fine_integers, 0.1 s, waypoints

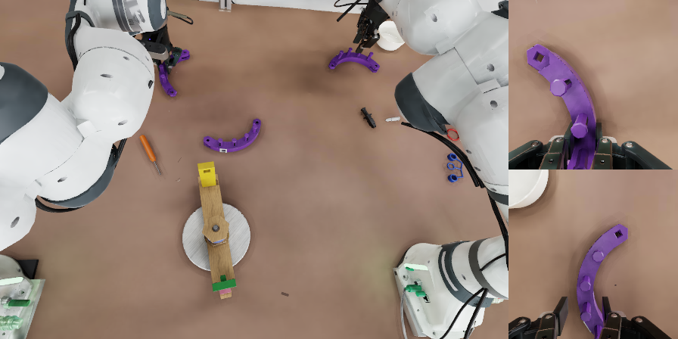R 743 -456 65, -1 0 -100, -100 0 1, 43. L 643 205 17, 0 0 -100, 18 98 0, 25. Camera -3 7 706, 38 -11 -92, -4 -99 10
74317,-45586,6532,22203,-22142,-62,4275,64260,20514,1656,-2862,-31285,-70,2513

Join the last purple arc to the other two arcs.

74317,-45586,6532,22311,-22087,-65,4228,64260,20514,3156,-2870,-31286,-143,96
